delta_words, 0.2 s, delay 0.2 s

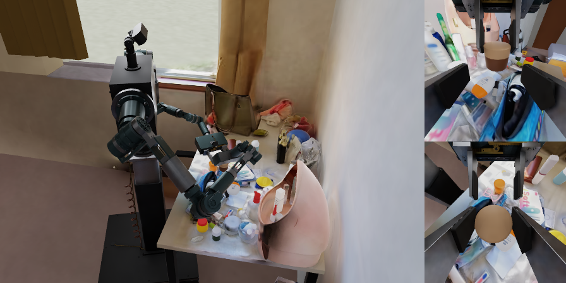R 55 983 1261, -26 76 59, 92 1 39, 44. L 37 1005 1312, 38 27 -89, -92 -1 -39, 67. Camera 1162, 0 56 83, 100 0 0

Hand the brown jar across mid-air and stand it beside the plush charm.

R close 4 L right 5 down 3 near 13 tipaway 0 close 2
